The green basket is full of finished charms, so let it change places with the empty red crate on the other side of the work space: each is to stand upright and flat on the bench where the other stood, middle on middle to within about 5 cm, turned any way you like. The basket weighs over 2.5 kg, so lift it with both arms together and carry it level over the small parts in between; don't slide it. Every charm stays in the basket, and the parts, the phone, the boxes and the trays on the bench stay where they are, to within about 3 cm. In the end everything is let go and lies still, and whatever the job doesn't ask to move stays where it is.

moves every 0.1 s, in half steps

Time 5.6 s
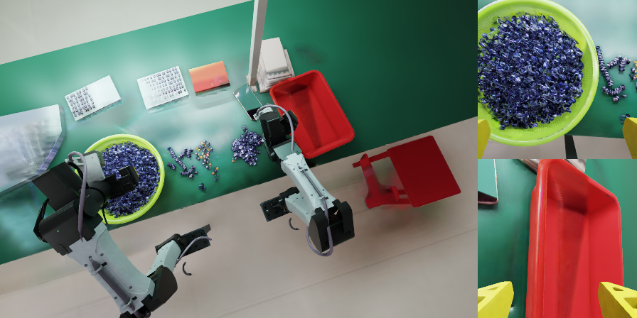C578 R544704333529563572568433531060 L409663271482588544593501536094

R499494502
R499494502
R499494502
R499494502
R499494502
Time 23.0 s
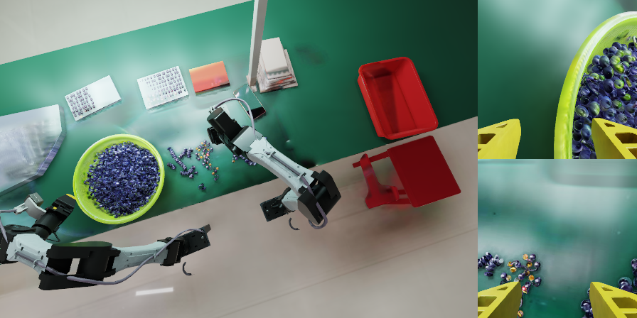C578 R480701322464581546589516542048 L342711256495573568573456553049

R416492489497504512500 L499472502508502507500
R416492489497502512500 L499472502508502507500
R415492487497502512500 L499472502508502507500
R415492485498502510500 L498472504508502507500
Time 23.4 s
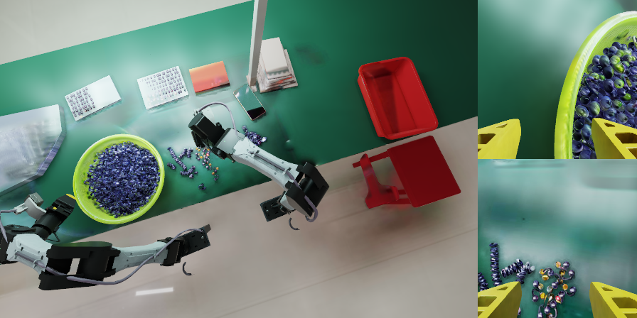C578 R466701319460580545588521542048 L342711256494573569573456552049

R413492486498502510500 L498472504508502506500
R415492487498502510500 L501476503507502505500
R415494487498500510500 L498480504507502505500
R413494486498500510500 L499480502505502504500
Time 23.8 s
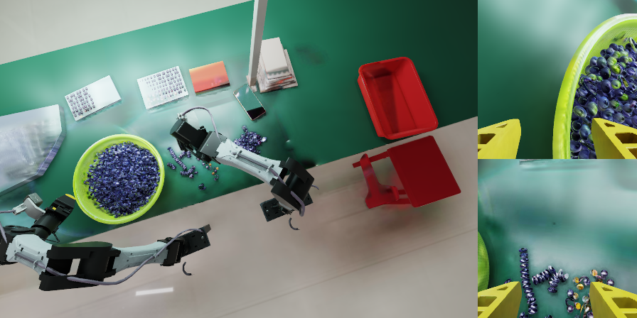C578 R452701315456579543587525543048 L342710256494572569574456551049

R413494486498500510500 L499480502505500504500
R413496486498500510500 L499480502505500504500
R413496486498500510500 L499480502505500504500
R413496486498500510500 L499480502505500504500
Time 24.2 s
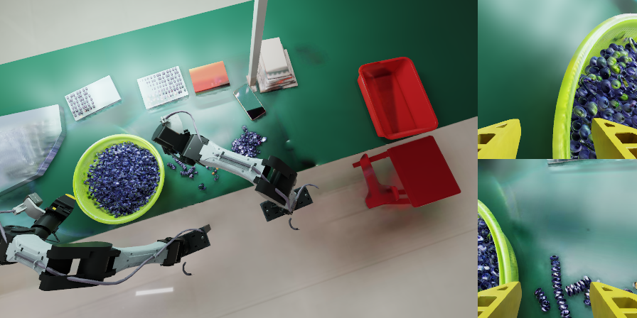C578 R437701312451577542585530544048 L342710256494572569574456551049

R414498484497500512500 L499480502505500504500
R418500484497500512500 L499480502505500504500
R427502488496498509500 L499480502505500504500
R443500492497498507500 L499484502
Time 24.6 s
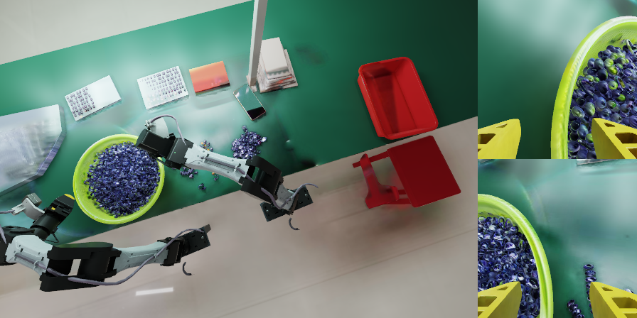C578 R424701309446574540582535545048 L342708256493571570574457551049

R465512490 L499490502
R483522489
R490530487
R499540487
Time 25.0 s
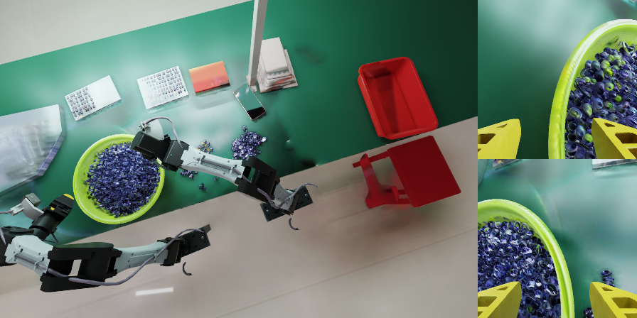C578 R419700308443571541580539545048 L342707256493570571575457550049

R507550488497500492500
R509550489497500492500
R506548490499500493500
R506546490499500493500
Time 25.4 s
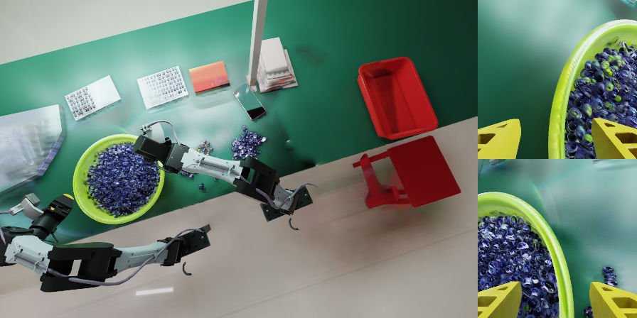C578 R419704306443571540580539545048 L342707256493570571575457550049

R508544490499500493500
R509538495499500493500
R510534497497500492500
R507528499499500493500
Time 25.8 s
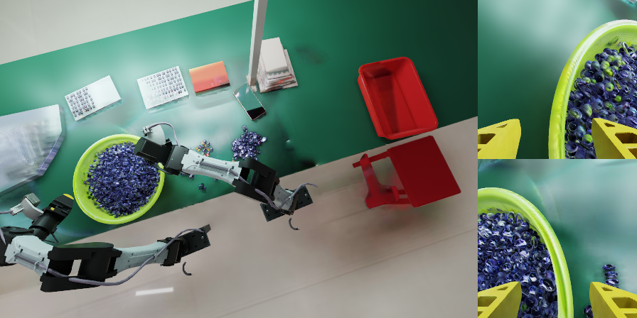C578 R419705305443571540581539544048 L342707256493570571575457550049

R507526499499500493500
R507528499499498493500
R508528497499498493500
R508528497499498493500
R508528497499498493500
R508528497499498493500
R508528497499498493500
R505522498499498493500
R503516499
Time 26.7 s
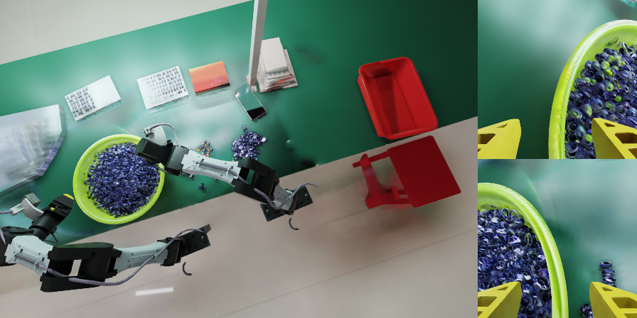C578 R420708305444573540581538544048 L342707256493570571575457550049

R503510499
R503506499
R503506499
R503506499
R503504499
R503506499
R503506499
R503506499
R503506499
R503506499
R503504499
R503504499
R500504500
R492522493 L506516502
R485538483 L510532502
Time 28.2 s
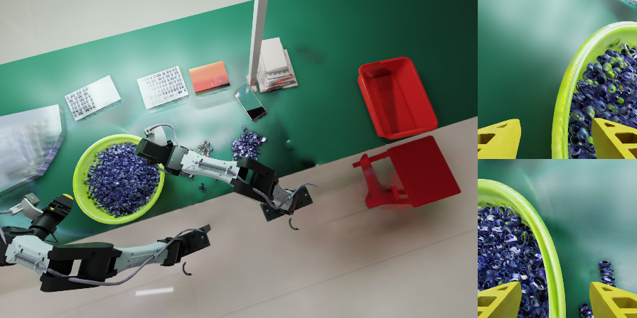C578 R420710305445573540581537545048 L341708257492570571576458550049

R479552478 L522548505
R479556478 L527548507
R484550487 L528542511
R488542493 L527536513
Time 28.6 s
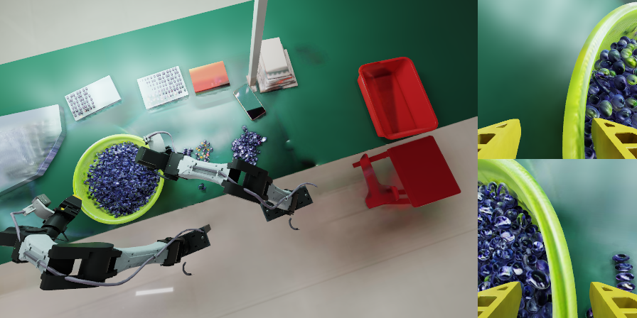C578 R416719301445574538581536547048 L343717256491570571575457551049

R490530498 L525524517
R492522499 L523516518
R496512500 L518506514
R498508499 L515502511
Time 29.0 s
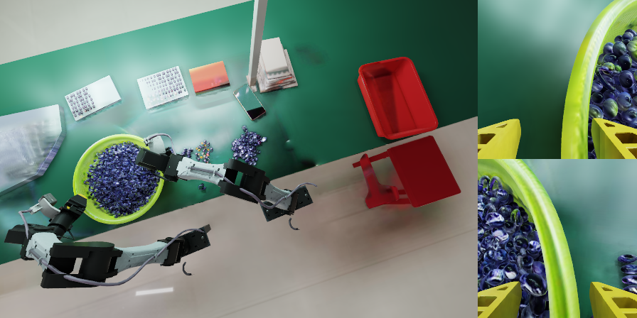C578 R415721301445574539581536546048 L345720257492570571574457551049

R500508500499504502460 L511498509498502499460
R500508500499504502460 L511498509498502499460
R503510499498502499473 L503502503495500502473
R502510496499500497473 L494508498492498503485
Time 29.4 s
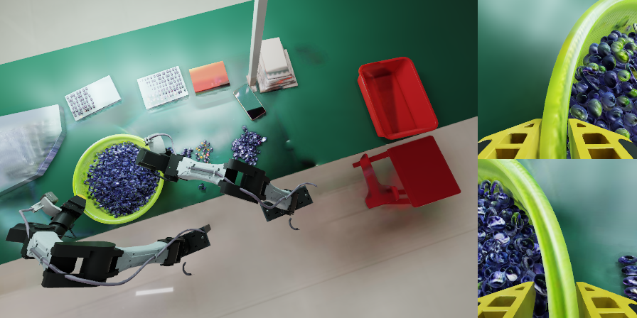C578 R415721301444573540581537545027 L347719259495568573574454548016

R501510498499500497473 L495508496492498503485
R500508496 L495508496492498503485
R497480501504500502490 L494480500496498505490
R496452505507500503490 L491452505501498507490
R494424510511500505490 L490424509505498509490
R492398514517500507490 L488396514509498510490
R489398515519500508490 L485398515510498513490
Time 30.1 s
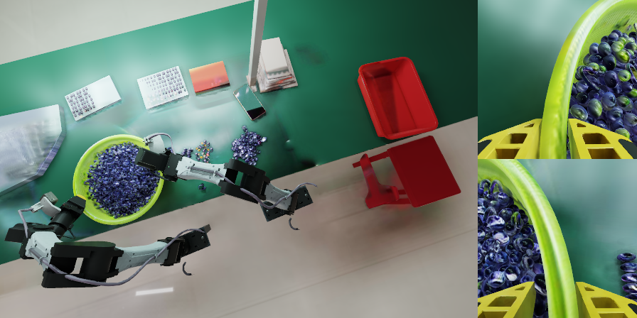C578 R415721301445575538582536545027 L348718258496569572573453550016

R489402517520502510490 L484400519513500516490
R490406520520502510490 L484402519515500515490
R490406520520502510490 L484402519515500517490
R490406520519502512490 L483402521515500517490
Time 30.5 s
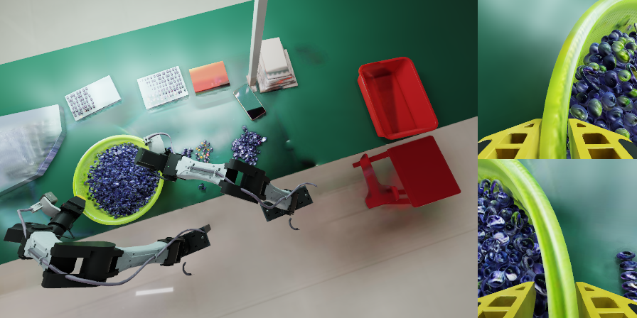C578 R416720301446575538582536545027 L348718258496570571573453550016

R490406520519502512490 L485404522515500517490
R490408520519502512490 L485402522515500517490
R488406519519502512490 L483402521515500517490
R490400520519502512490 L483400521515500517490
R489392521519502512490 L483398521515500517490
R489386521521502513490 L482398523517500518490
R486382523521504513490 L482396523517500518490
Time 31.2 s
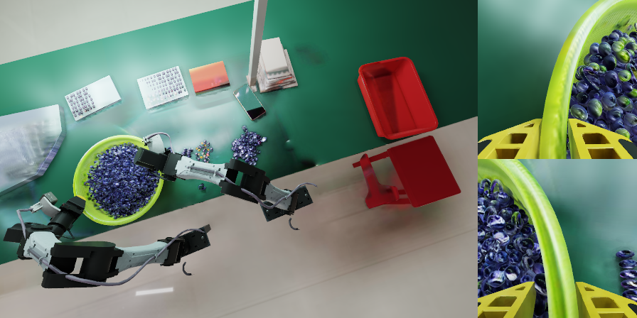C578 R416720300447576537582535545027 L348718258496571571572453551016

R486378523521504513490 L481396525517500518490
R486376524522504515490 L480394527518500518490
R483378525523504518490 L478392528518500520490
R483380525523504518490 L478392528520502521490
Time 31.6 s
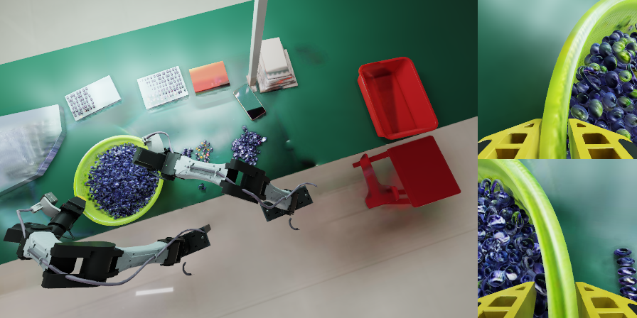C578 R416719300448577537582534545027 L348718258497571570571452551016

R483380525523504518490 L478392528520502521490
R483380525523504518490 L478392528520502521490
R483382525523504518490 L478392528520502521490
R483382525523504518490 L478392528520502521490
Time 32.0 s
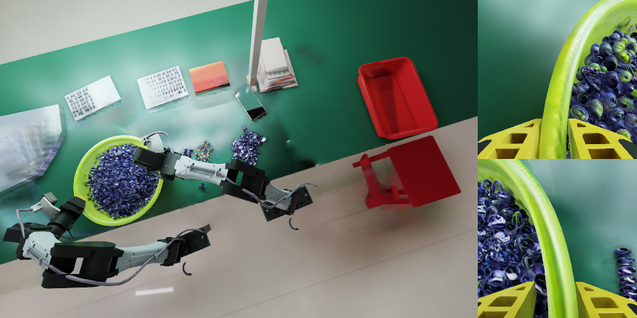C578 R416718300448577536582534546027 L348718257497572570571453552016

R484382528523504518490 L478394528520502521490
R484382528523506518490 L478396528521502522490
R484382528523506518490 L478396528521502522490
R484384528523506518490 L480396528521502522490
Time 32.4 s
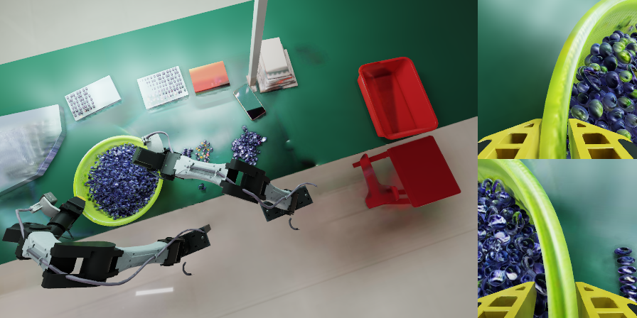C578 R416718300448577536582534546026 L348718257497572569571453552016

R484384528523506518490 L479396530521502522490
R484384528523506518490 L479396530521502522490
R484384528523506518490 L480396528521502522490
R484384528523506518490 L480396528521502522490
R484384528523506518490 L480396528521502522490
R484390528522506520490 L479396530521502522490
R484392528522506520490 L479396530521502522490
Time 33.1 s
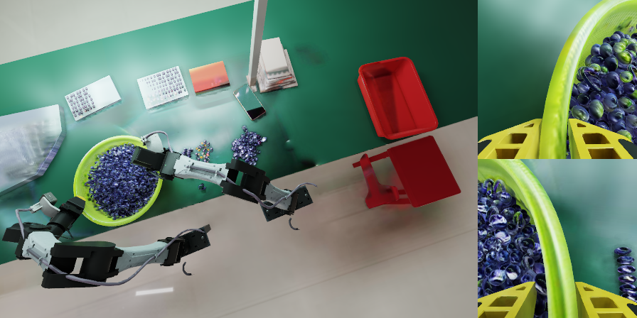C578 R416718300448578536582534546026 L348718257497572569571453553016

R484392528522506520490 L480398528521502522490
R484392528522506520490 L480398528521502522490
R484392528522506520490 L480398528521502522490
R484392528523506518490 L480398528521502522490
R484392528523506518490 L480398528521502522490
R486396529522506520490 L482398529521504522490
R489402528521508517490 L485406526522504520490
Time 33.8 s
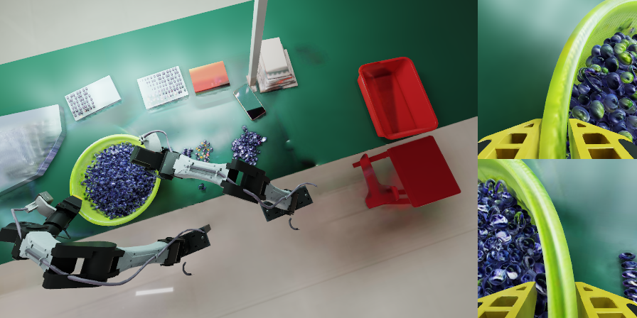C578 R414715300446576536581536547026 L346714258494572569572455553016

R495410524520508515490 L493422523520504515490
R501416524520508510490 L498438521520504510490
R504420523520508510490 L500444522518504509490
R504420523520508510490 L500444522518506509490
R509418525520508510490 L506442522519506508490
R515416528520508510490 L511440526518506509490
R528408531520508510490 L522432531518506509490
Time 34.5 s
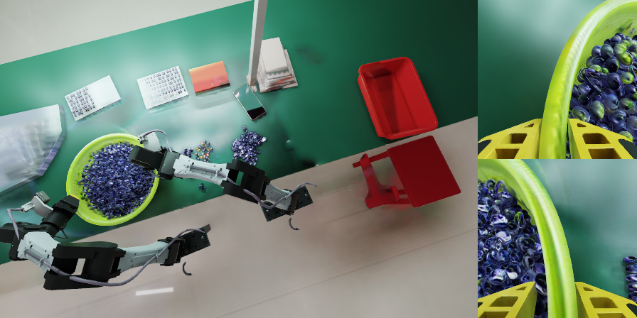C578 R414714300445575536580536547026 L345712258492571570573457553016

R540400534520510510490 L536426534519506508490
R559386541520510510490 L552422541519508506490
R569382543520510508490 L569426543518508503490
R581386544519508506490 L581438544518508499490
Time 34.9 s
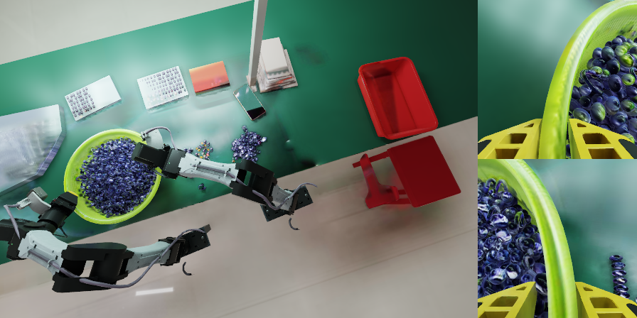C578 R419706302444573538581537546026 L350703262489570571575460552016

R587390546519508506490 L590448543517510496490
R590400550519508508490 L595460543514510497490
R592410550519508508490 L595468543512510496490
R596422550516508509490 L598480545512510498490
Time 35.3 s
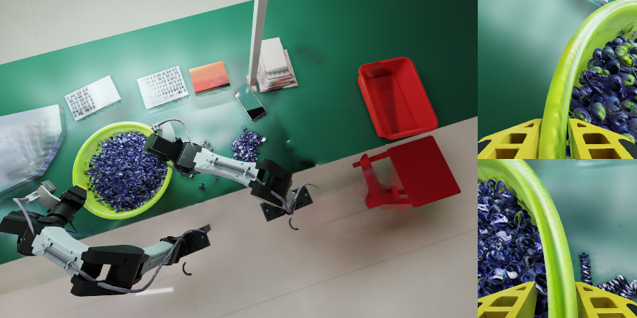C578 R432700306445573540581536545026 L362697267490569572576459551016

R599430549516510509490 L600490547510512497490
R595436548516510509490 L594498545510514497490
R593440547516510509490 L593502542510514497490
R591440548517510511490 L591502542510512497490
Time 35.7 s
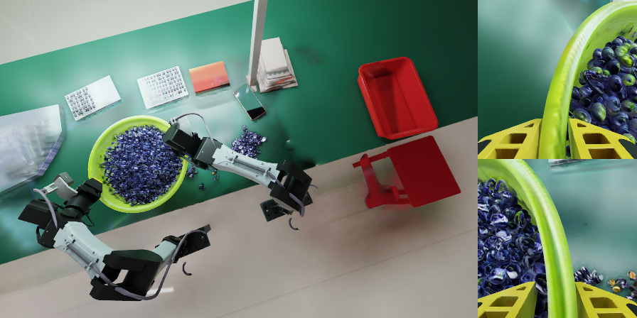C578 R446698311447574542583535543026 L376696273492568573577458548016

R589442547517510511490 L590504539507512499490
R591442548517510511490 L590504539507512499490
R590442550517510511490 L590506539507512499490
R586444548517510511490 L586510537505512498490
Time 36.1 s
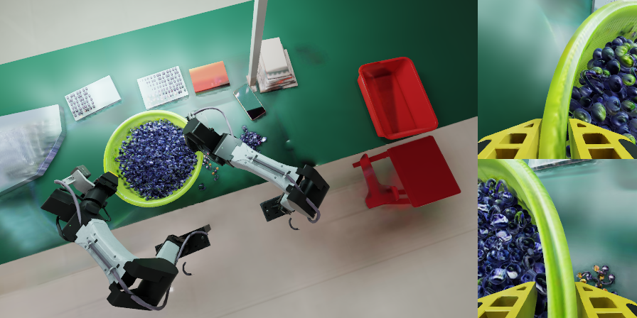C578 R460697315447573543584536542025 L389696279493567574578457546016

R586444548515510511490 L586512537504512500490
R588446549515510511490 L589514536503512499490
R587446546517510511490 L587516536503512499490
R590446545517512511490 L587516536502514501490
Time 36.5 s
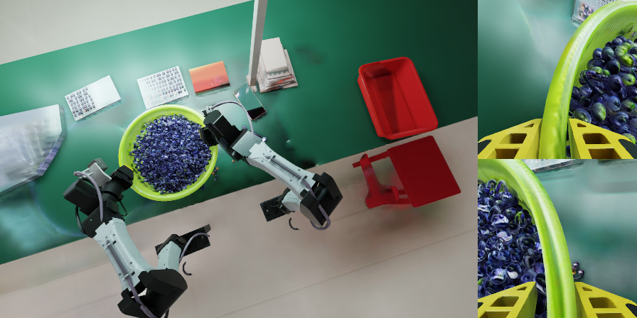C578 R473696319447573544584537540025 L401695284495567574578457545016

R589446547517512511490 L587518536502514501490
R587446546518512509490 L585518535499512502490
R587448546518512509490 L583518534499512502490
R589450547518512509490 L581518533498512504490
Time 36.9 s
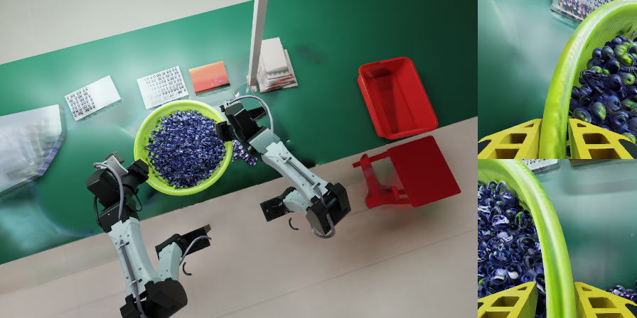C578 R487695323448573544585538538024 L414695289498567574579456542016

R589450547520510510490 L579518534500512504490
R591452546520510510490 L577516534500510504490
R590452545520510508490 L573516532500508506490
R590454543519510508490 L570514531500506506490
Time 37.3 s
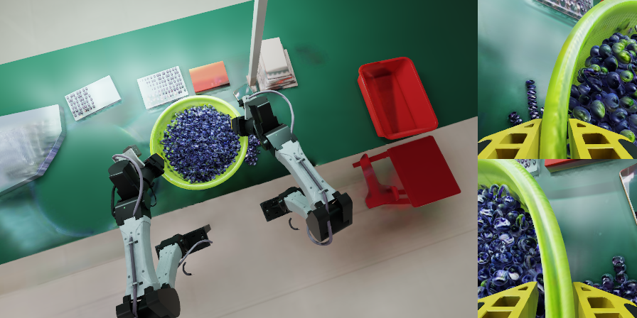C578 R501694327448572545585540535023 L428696294502567574580454539016

R564456535519508506490 L543514522501504509490
R565458535520508504490 L541512526502506512490
R577464538520508504479 L545510532501508513490
R596464541521510502480 L560510538501508513490
